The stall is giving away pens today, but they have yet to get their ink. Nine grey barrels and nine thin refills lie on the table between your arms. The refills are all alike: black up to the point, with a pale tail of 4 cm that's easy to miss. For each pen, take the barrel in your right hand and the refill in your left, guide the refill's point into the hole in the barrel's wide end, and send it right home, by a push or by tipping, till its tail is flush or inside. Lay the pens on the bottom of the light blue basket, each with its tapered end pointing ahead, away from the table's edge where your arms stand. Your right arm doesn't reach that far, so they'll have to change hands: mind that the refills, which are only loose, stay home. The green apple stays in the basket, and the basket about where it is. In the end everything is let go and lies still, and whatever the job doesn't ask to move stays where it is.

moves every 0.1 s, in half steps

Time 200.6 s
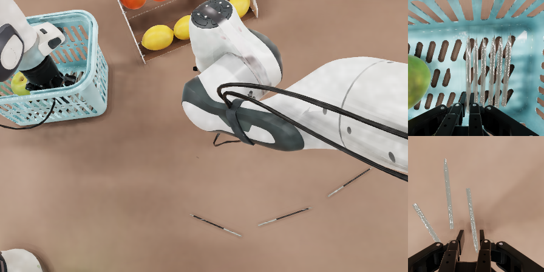C566 R488709353500600500567500426028e566596274 L380709367500600491600500503010e370554297

L503496499
hold
hold
hold
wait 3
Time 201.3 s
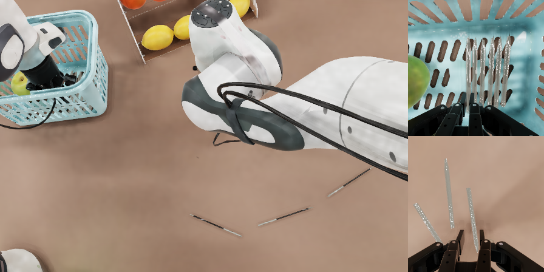C566 R488709353500600500567500426028e566596274 L380709367500600491600500503010e370554297

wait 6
L500500496
L500500496
L500500496
R505508498500486500500 L500500496500500500514
R508514497500472500500 L500500496500500500506
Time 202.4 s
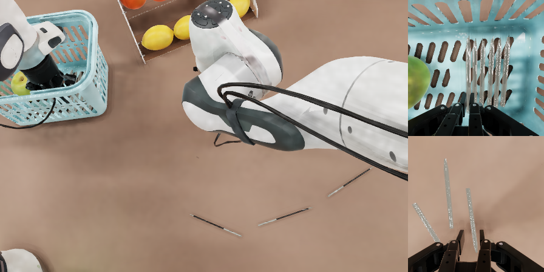C566 R489709353501600499569499428028e566595274 L380708367500600491600500503014e370554297

R505520498500474500500 L500500496500500500506
R504520502502482501500 L500498496
R500516504502490501500 L499468497
R498516505502494501500 L501438498
